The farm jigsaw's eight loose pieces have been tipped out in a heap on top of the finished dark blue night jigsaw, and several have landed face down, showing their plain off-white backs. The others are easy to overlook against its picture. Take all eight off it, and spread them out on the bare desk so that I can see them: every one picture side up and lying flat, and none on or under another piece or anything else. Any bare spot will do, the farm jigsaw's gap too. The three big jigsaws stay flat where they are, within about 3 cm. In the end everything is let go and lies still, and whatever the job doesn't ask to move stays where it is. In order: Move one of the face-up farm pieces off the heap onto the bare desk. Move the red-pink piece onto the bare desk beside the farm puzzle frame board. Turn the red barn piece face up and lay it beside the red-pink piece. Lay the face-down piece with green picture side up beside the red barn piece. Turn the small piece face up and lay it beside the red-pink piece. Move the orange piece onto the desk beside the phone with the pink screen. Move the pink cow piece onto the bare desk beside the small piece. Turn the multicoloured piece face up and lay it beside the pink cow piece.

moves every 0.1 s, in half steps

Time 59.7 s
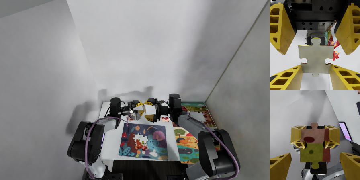C545 R509649357404519519507587452081 L508653365595510528507586449044

R501504508 L500500500500500500493
R501502506 L500500500500500500493
hold
hold
hold
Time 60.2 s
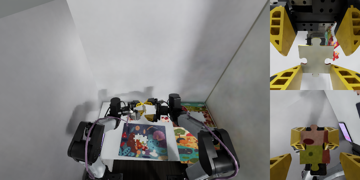C545 R509649357404519519507587452081 L508653365595510528507586449044

R500500502500502500460
R498500502500502500460
R498500502500502500474
R500500500500500500493
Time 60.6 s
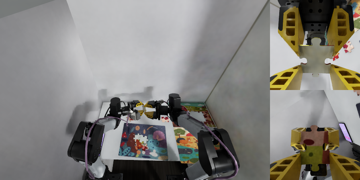C545 R509649357404519520507587452044 L508653365595510528507586449044

R500500500500500500493
R500500500500500500494
R500500500500500500504 L500500500500500500522
L500500500500500500522
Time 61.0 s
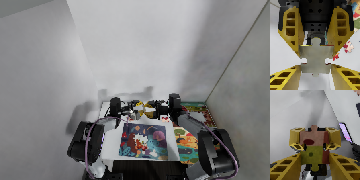C545 R509649357404519520507587452044 L508653365595510528507586449057

L500500500500500500515
hold
R516498497 L481500494498500500508
R532496493 L461498487498500500508
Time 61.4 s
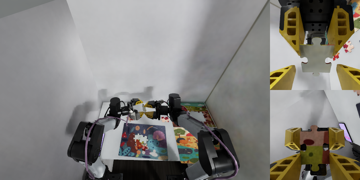C545 R510649358404519520507587451044 L507652365595509529507586450070

R553494491504500496500 L441506471482494504500
R571492486508500495500 L436522451465492509500
R560502495523500484500 L464552435436486522500
R540518501534498475500 L492576430414480531500
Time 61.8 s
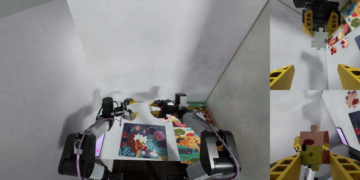C545 R520650360406523526510589455044 L498649360593516534508581442072

R524540518549496458500 L512606425394472555500
R523562538560498445500 L517620422386468574500
R527588558566494428500 L513626415390466600500
R530602566571490416500 L498638404396468619500
